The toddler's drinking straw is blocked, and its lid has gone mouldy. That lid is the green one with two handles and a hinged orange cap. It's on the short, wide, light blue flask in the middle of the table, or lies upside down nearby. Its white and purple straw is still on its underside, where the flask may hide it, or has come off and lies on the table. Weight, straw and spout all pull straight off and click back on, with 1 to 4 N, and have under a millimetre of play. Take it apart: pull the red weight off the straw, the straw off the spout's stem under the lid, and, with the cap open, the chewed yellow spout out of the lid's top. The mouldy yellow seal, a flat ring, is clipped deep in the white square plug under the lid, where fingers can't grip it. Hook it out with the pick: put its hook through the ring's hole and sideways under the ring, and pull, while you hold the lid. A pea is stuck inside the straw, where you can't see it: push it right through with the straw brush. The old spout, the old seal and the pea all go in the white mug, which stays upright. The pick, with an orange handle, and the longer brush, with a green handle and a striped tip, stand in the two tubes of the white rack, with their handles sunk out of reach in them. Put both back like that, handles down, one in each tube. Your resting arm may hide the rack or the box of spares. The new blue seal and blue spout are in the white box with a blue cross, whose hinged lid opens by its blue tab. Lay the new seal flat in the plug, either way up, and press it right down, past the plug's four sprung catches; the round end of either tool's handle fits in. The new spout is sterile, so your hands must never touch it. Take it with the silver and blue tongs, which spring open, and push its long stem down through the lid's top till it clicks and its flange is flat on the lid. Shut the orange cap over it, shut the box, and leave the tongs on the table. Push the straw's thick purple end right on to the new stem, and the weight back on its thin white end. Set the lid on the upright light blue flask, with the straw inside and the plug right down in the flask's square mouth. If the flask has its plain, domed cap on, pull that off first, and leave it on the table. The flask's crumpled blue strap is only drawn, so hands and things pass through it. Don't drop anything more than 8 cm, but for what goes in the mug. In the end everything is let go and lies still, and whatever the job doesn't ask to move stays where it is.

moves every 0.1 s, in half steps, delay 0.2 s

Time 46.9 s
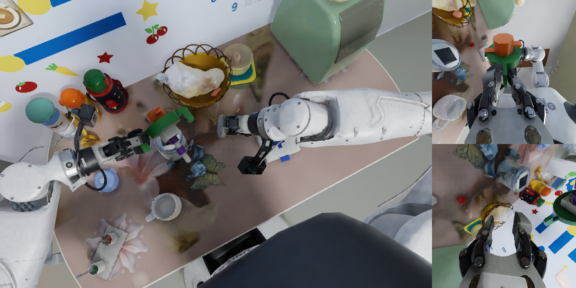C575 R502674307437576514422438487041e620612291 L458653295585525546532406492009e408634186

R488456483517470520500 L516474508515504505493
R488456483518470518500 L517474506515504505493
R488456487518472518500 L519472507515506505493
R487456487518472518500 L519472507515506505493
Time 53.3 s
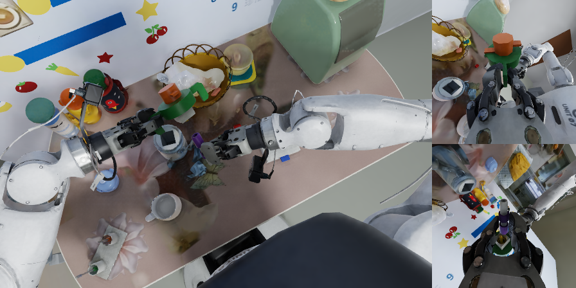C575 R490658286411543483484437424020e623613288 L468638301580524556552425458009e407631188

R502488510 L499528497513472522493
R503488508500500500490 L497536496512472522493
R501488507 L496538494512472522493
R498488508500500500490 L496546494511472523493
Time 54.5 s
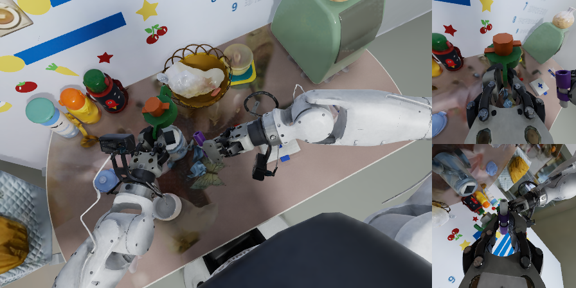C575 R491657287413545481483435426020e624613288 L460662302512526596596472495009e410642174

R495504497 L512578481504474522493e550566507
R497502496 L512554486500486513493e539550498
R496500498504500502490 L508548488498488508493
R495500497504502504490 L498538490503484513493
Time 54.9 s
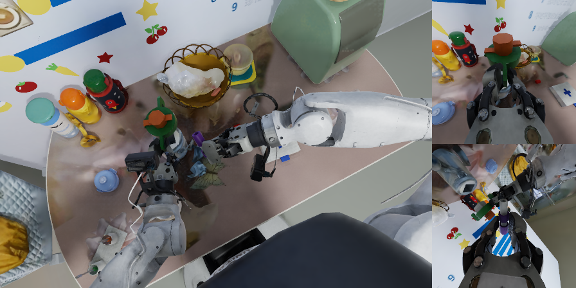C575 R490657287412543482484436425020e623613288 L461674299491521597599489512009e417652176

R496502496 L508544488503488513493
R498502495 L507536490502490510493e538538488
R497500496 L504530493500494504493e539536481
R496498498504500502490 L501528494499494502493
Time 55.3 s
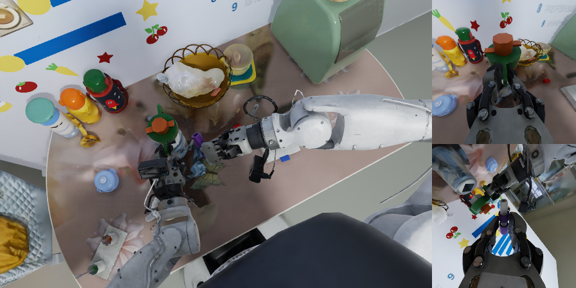C575 R490658287411542483484437424020e623613288 L461681297480517597598496521009e423658177

L499520497
L502516496501498503493
L502516496501498503493e531526478
R498498499 L502518496498496504493e540530473
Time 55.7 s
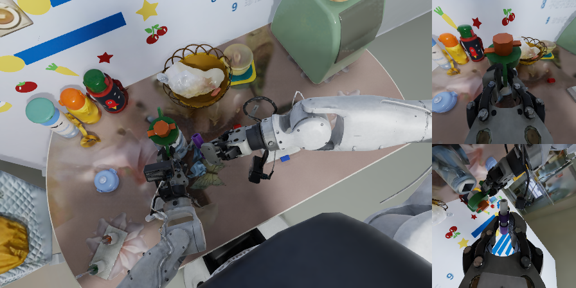C575 R490658287411542484484438423020e623614288 L462685297476516596597498524009e428663174

L498522495497494501493
L499514497
L501506498
hold
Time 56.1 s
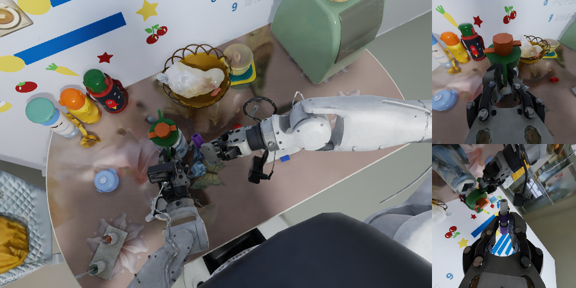C575 R489658286411542484484438423020e623614288 L462688296474516595596500526009e433666171

hold
L501506498
L500512500502502501493
L498514499e527516478
L496514498e533520474
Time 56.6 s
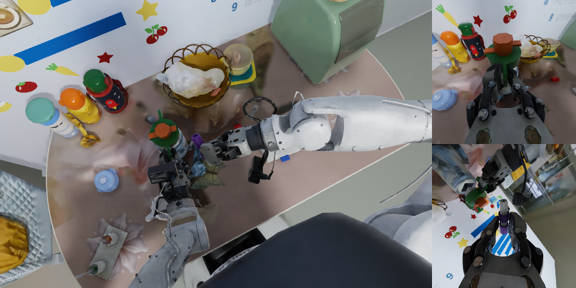C575 R489658286411542484485438423020e623614288 L462688296474515595597500526009e434667171

L497518496500498500493
L499516497
L499514497
L500512500e529514483
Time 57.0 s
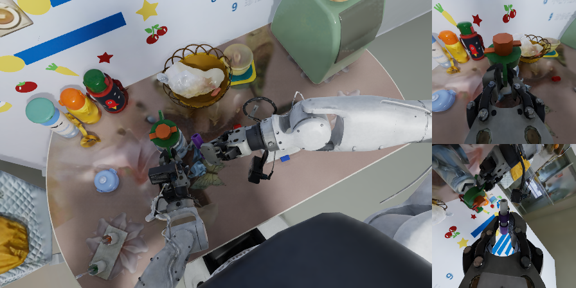C575 R489658286411542484485438423020e623614288 L462691296475514596597500526009e438670167

L500514500e534516481
L497518496
L496516498
L500514500
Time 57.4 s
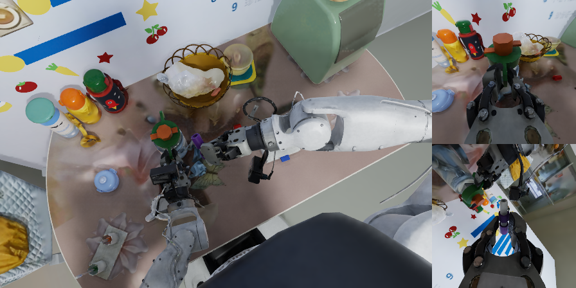C575 R489658286411542484485438423020e623614288 L462693297475513596597501525009e443672165

L500510500e523508489
L500512500e527510487
L499516497
L499516497
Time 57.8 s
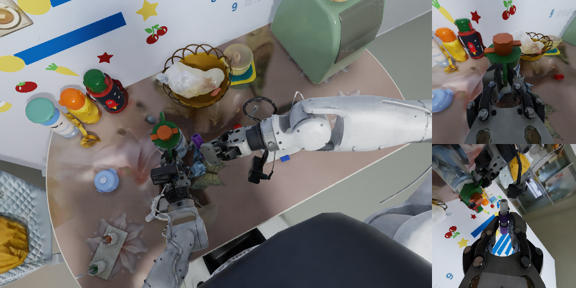C575 R489658286411542484485438423020e623614288 L462695297475513596597501525009e445672164

L500514500
L500514500
L500514500e519506494
L500514500e520506492
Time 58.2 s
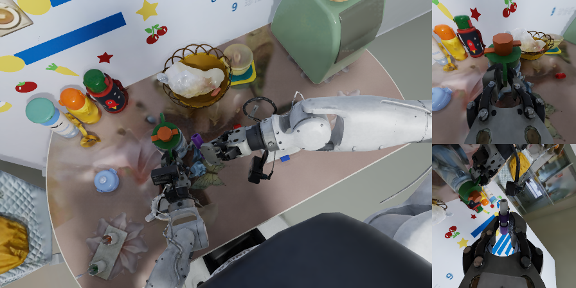C575 R489658286411542484485438423020e623614288 L461697297475513596597501526009e447673163

L499514497
L498514499
L500512500
L500510500
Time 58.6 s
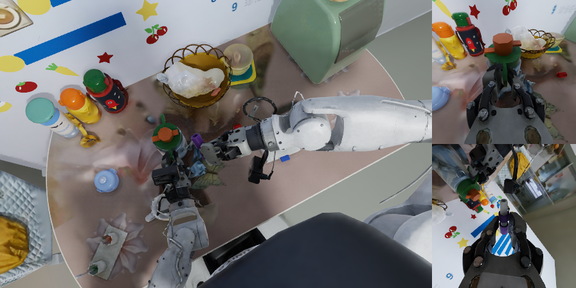C575 R489658286411542484485438423020e623614288 L461699297475513596597501526009e450674163

L500500500500500500493
hold
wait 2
L500502500500500500527
L500502500500500500527
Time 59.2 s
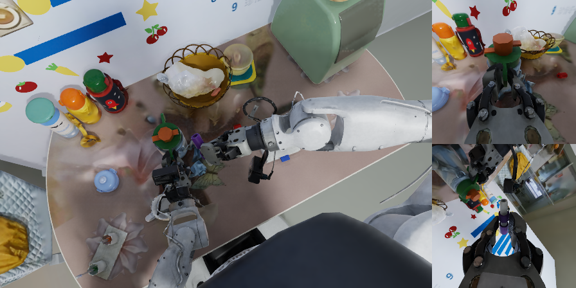C575 R489658286411542484485438423020e623614288 L461699297475512596597501526009e450674163

L500502500500500500520
hold
hold
hold
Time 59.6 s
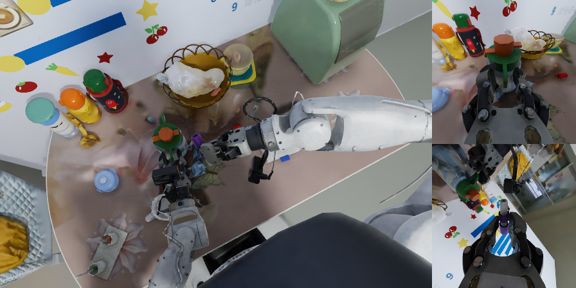C575 R489658286411542484485438423020e623614288 L461699297474512596597501526034e450674162

hold
L507498472
L512494446
L505492428
L492490427498502499500
L490494450e498486445
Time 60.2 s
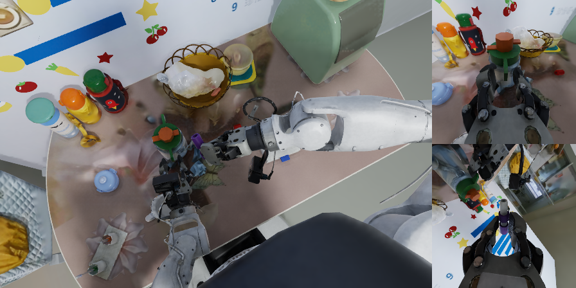C575 R489658286411542484485438423020e623614288 L462698291474512596597500526034e450673157

L481494452498500499500e500482446
L471492443
L465492437496500498500
L465492437
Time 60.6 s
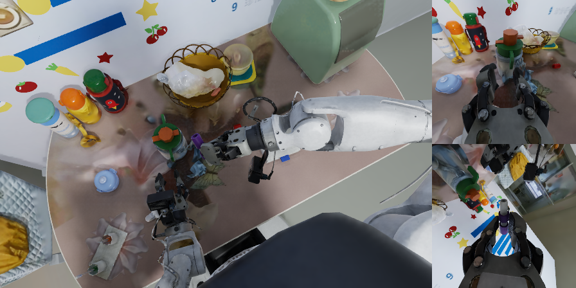C575 R489658286411542484485438423020e623614288 L459696279475513596597500525034e447669146

L465492437498502499500
L465494435496502500500
L479496458e490468461
L481498459e495468462
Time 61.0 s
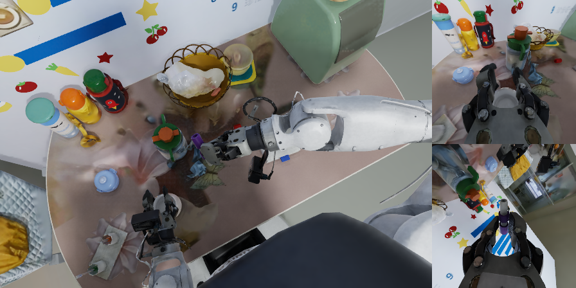C575 R489658286411542484485438423020e623614288 L452695267476515596597499525034e442661135

L473500444499500497500
L467502432
L481500457
L484504456496502500500
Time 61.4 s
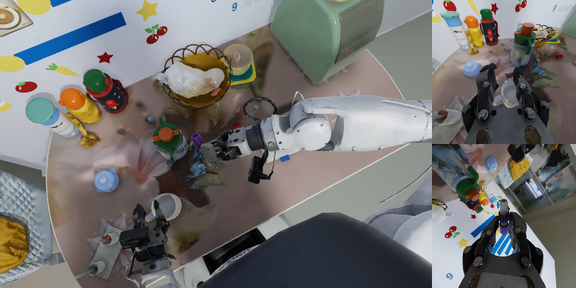C575 R489658286411542484485438423020e623614288 L447694257476516596597499524034e439653126

L477502444
L472506432
L486506457
L486508457
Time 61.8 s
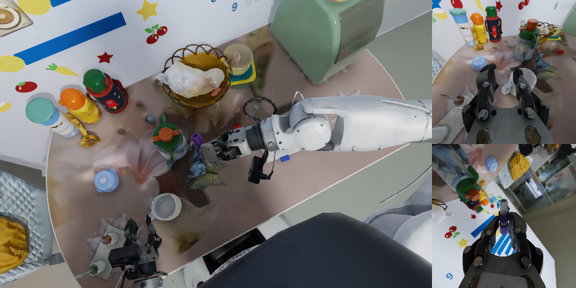C575 R489658286411542484485438423020e623614288 L442695246477517596597498524034e434643121

L480508443498502499500
L474514428
L484512456
L484514456e494468490
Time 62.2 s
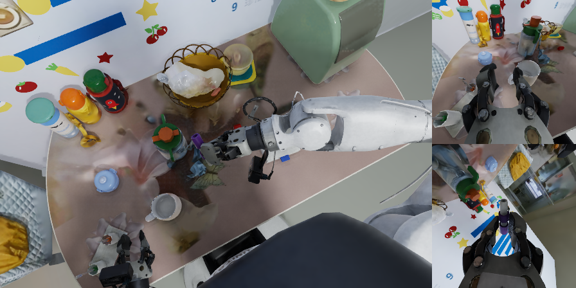C575 R489658286411542484485438423020e623614288 L438696236477517596597498523034e431634118

L476512445497500501500
L470520431493500501500
L484512456
L481514459
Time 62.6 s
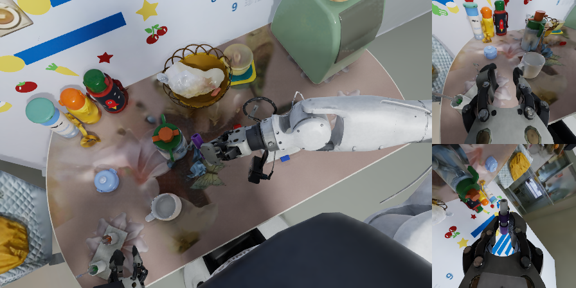C575 R489658286411542484485438423020e623614288 L433698226477519596597498524034e428626116

L470514449
L463522436
L478516460
L470514467
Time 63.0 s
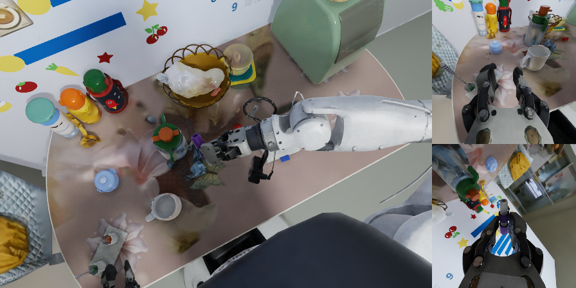C575 R489658286411542484485438423020e623614288 L428700216477519595597498523034e425620117

L455512461
L450518457496502503500
L470512471
L471508481e502494496
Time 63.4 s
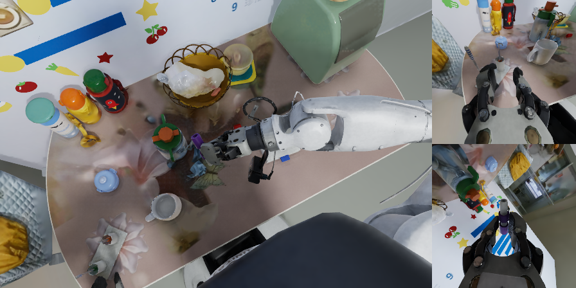C575 R489658286411542484485438423020e623614288 L421703208478520595597498523034e423616118

L470506485e504496496
L468508484
L475506487
L478504491
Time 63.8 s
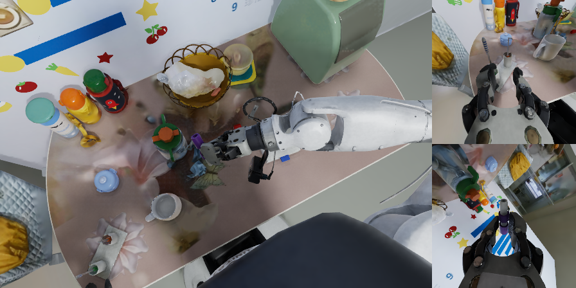C575 R489658286411542484485438423020e623614288 L414704204478521595597499522034e422615118

L483502494
L487502495
L487502495
L486502497
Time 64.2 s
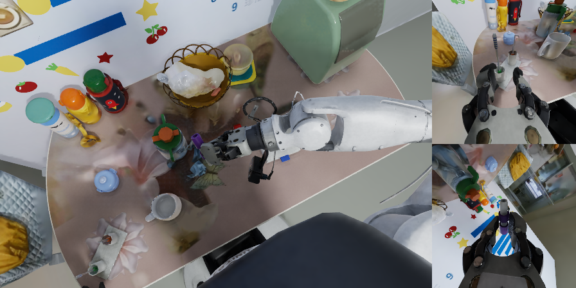C575 R489658286411542484485438423020e623614288 L411705202478521595597499523034e422615119

L486502497
L490500497
L496500500
L500500500
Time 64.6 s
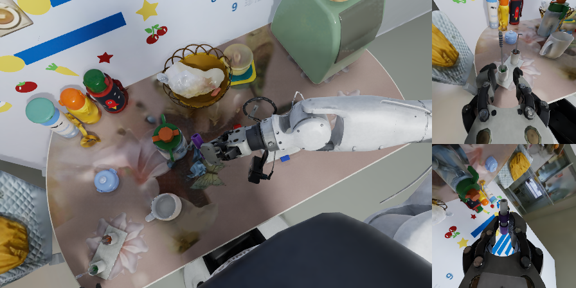C575 R489658286411542484485438423020e623614288 L408706201478521595597499523034e422615119

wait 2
L494504517
L489506530
L487504534
L494502521
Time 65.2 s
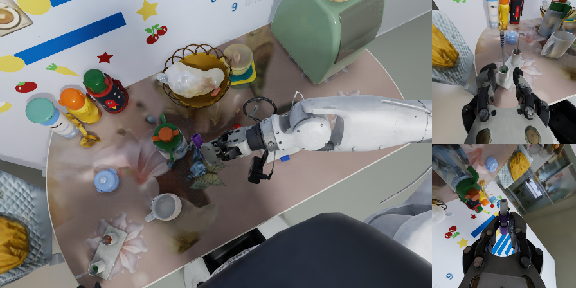C575 R489658286411542484485438423020e623614288 L407706203478521595597499522034e422616119

L495502518
L496504516
L496502516
L497504514
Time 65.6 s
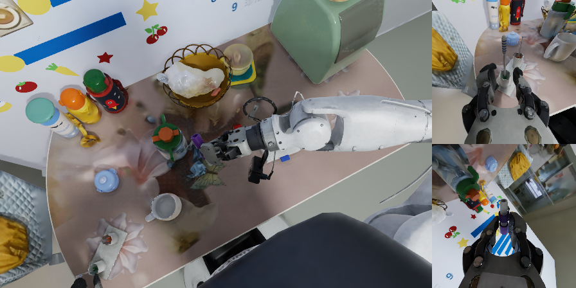C575 R489658286411542484485438423020e623614288 L406707208478521595597500523034e423618118

L498504513
L496502512
L498502513
L499502511
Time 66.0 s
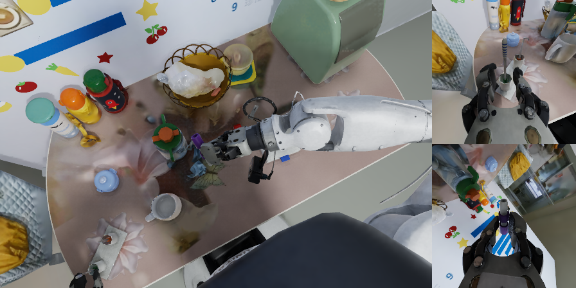C575 R489658286411542484485438423020e623614288 L405707210478521595597500523034e424620118

L500502504500500500467
L499502502500500500467
L502502501498500499480
hold
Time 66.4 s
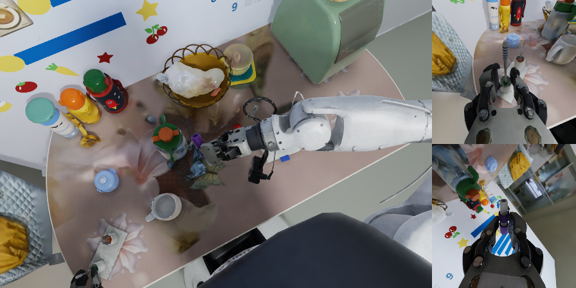C575 R489658286411542484485438423020e623614288 L404708212478521595597500523013e424621118

hold
hold
hold
hold
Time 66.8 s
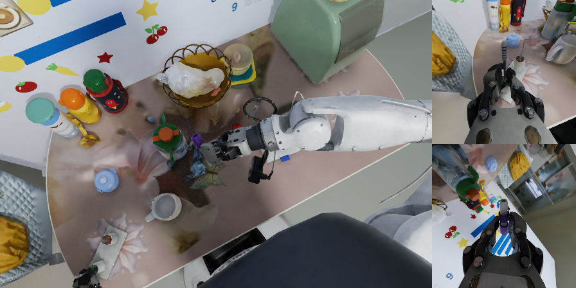C575 R489658286411542484485438423020e623614288 L405708212478521595597499523004e422619120

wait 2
L500470500
L500438500
L504420502
L515426501
L530434499495508502497e448420624
L534440499497506501497e489438553
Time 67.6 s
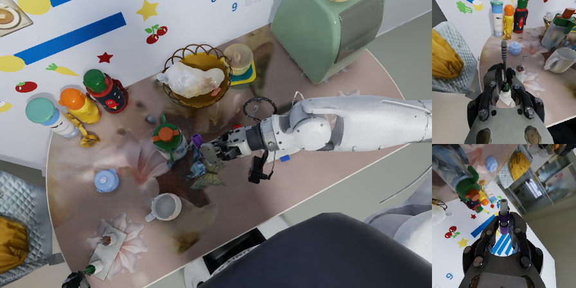C575 R489658286411542484485438423020e623614288 L403695212475520595597499526004e410606134

L546470498
L561500499
L555512497
L548524498e525542432
